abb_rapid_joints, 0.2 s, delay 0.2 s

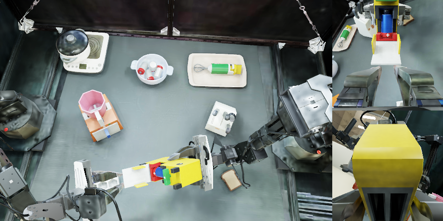R joints 19 26 53 -1 -94 154, -153 -44 168, -33 91 25, 88 21 42, 48. L joints -53 9 20 64 69 -83, -192 91 177, 43 -74 -52, -88 -21 -42, 19. Camera -305 -25 877, 41 1 -91, 7 -100 2
T_ROB_R: MoveAbsJ [18.7,25.6,53.0,-0.7,-94.1,154.3], vmax, fine, tool0;
T_ROB_R: g_MoveTo 47.9;
T_ROB_L: MoveAbsJ [-52.7,9.1,20.3,64.3,69.0,-83.2], vmax, fine, tool0;
T_ROB_L: g_MoveTo 19.1;

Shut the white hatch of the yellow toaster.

T_ROB_R: MoveAbsJ [18.7,25.6,53.0,-0.8,-94.1,154.3], vmax, fine, tool0;
T_ROB_R: g_MoveTo 3.8;
T_ROB_L: MoveAbsJ [-46.5,12.4,6.7,62.4,67.6,-71.7], vmax, fine, tool0;
T_ROB_L: g_MoveTo 17.9;
